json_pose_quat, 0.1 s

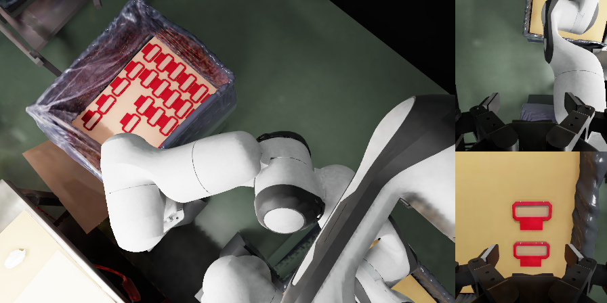R -199 449 -47, 1 0 -100, -9 -100 0, 85. L -368 191 517, -4 1 -100, 100 1 -4, 85. Camera -102 6 1079, -13 -12 -98, -67 74 0
{"right": {"position": [-0.199, 0.449, -0.047], "rotation": [0.001, -0.999, 0.047, -0.003], "gripper": 0.085}, "left": {"position": [-0.368, 0.191, 0.517], "rotation": [0.019, -0.704, -0.710, 0.009], "gripper": 0.085}}

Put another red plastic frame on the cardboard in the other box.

{"done": true}
